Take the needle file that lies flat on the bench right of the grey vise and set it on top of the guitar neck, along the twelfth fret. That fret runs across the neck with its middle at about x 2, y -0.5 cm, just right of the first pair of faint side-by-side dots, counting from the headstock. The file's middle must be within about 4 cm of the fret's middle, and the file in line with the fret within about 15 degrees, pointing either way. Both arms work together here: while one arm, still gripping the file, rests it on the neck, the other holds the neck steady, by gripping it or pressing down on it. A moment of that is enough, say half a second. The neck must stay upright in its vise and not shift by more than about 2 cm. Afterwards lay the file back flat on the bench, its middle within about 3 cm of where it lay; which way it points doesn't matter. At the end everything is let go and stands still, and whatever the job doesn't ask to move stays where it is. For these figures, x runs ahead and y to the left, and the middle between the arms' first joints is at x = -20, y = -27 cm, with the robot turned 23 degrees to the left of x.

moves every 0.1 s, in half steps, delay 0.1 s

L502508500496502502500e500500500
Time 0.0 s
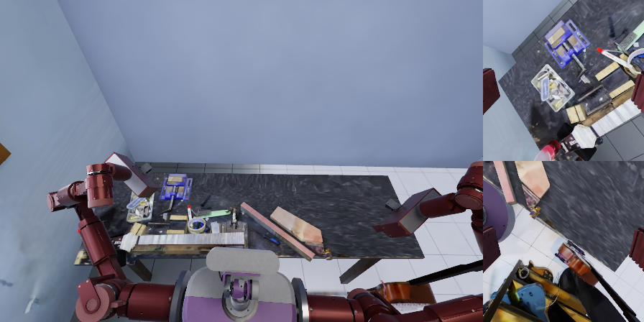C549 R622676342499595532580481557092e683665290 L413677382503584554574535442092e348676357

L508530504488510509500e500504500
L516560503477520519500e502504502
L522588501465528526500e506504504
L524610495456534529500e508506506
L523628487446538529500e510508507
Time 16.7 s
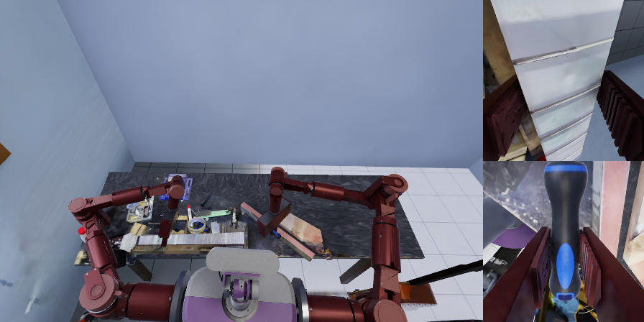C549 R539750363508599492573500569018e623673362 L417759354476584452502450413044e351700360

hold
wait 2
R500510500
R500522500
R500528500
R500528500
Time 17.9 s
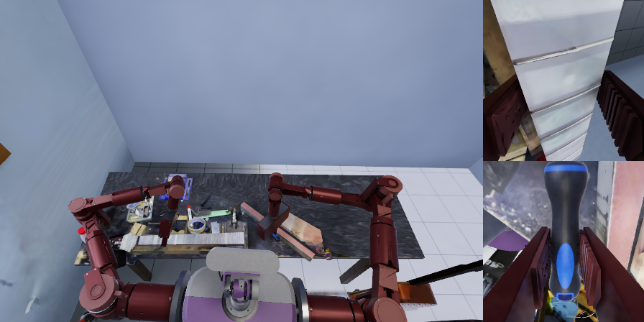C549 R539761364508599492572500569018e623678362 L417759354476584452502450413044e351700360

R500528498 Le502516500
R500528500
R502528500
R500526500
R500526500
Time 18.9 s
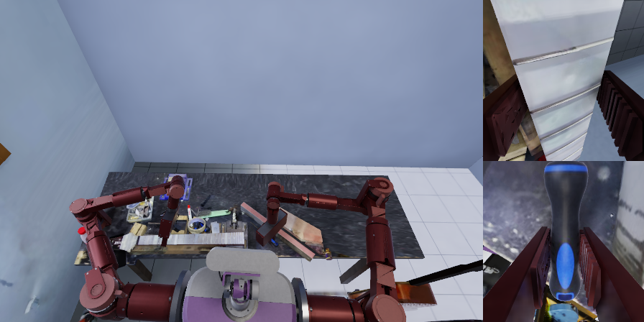C549 R539774363508599492572500569018e623685363 L417759354476584452502450413044e351701360

R500520500
R502514500
R500510498
R500506500500500500519 L500500498500502500522
R500502500500500500519 L500500500500500500522
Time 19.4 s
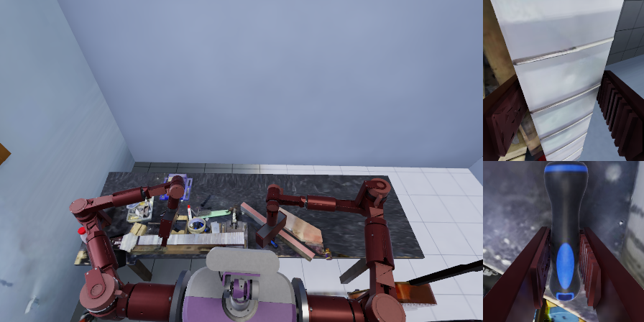C549 R539778363508599492572500569023e622687364 L417759354475584452501450413050e351701360

R500500500500500500508 L500500500500500500509
hold
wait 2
R500490500 L502492504
R500480500 L505484510
R500474500 L507478514
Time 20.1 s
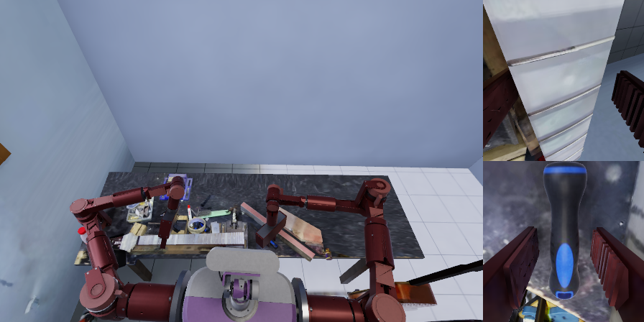C549 R539778363508599492572500569036e622687364 L417759354475584452501450413065e352701360

R500472500 L507476514
R500472500 L507476514
R500472500 L507476514
R500470500 L509476516
R500470502 L509476516
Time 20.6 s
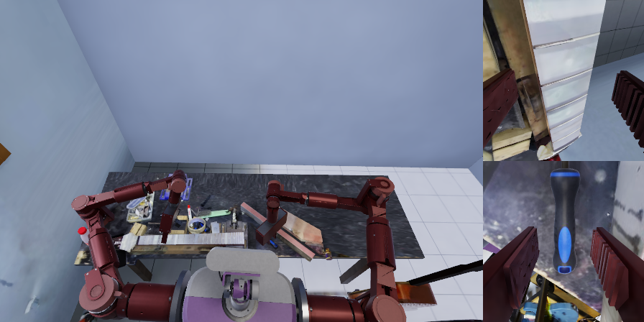C549 R539771363508599492572500569036e622683363 L419753358475584452501450413065e354698362

R500470502 L507476514
R500472500 L507476514
R500484500 L504484508e506476506
R500494500 L502494502e502480502
hold
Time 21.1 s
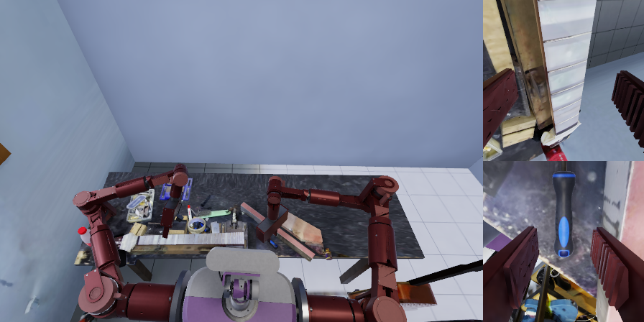C549 R539765363508599492572499569036e623680363 L420748361475584452501451413065e357694364

hold
hold
hold
hold
hold
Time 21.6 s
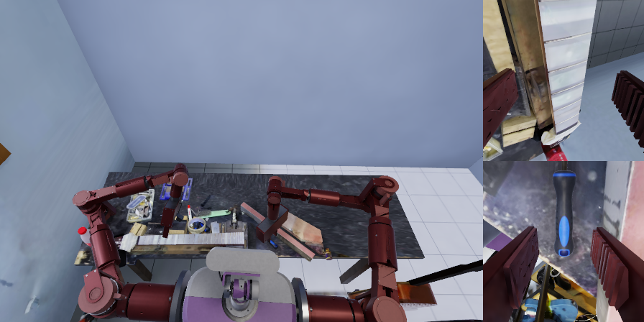C549 R539764363508599492572500569036e623680363 L420748361475584452501451413065e357693364

hold
hold
hold
hold
hold
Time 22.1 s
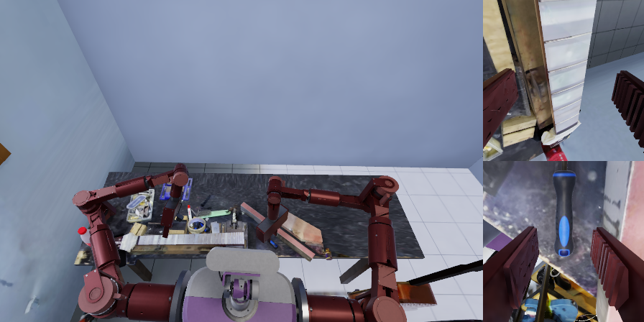C549 R539764363508599492572500569036e623680363 L420748361475584452501451413065e357693364

hold
hold
hold
hold
hold
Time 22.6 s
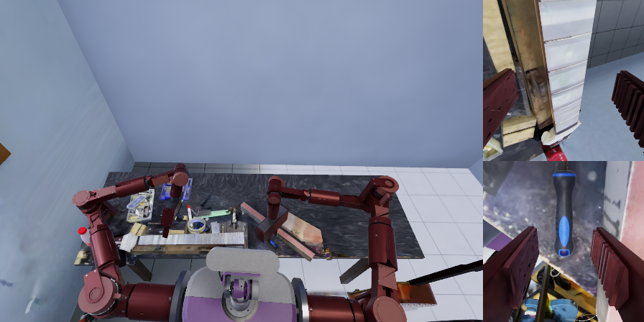C549 R539764363508599492572500569036e623680363 L420748361475584452501451413065e357693364

done
